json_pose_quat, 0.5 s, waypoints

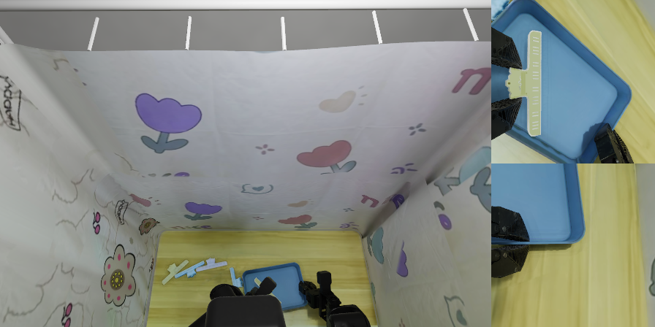R 275 -257 23, 51 28 -82, 17 -96 -22, 2. L 219 -79 66, 29 -29 -91, -69 -72 1, 35. Camera 76 -12 1446, 50 1 -87, 0 -100 -1
{"right": {"position": [0.275, -0.257, 0.023], "rotation": [0.132, -0.952, -0.050, -0.272], "gripper": 0.002}, "left": {"position": [0.219, -0.079, 0.066], "rotation": [0.084, 0.907, -0.363, 0.194], "gripper": 0.035}}

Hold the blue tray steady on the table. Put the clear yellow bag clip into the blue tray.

{"right": {"position": [0.276, -0.257, 0.024], "rotation": [0.130, -0.952, -0.044, -0.273], "gripper": 0.000}, "left": {"position": [0.226, -0.106, 0.037], "rotation": [0.091, 0.884, -0.416, 0.192], "gripper": 0.000}}
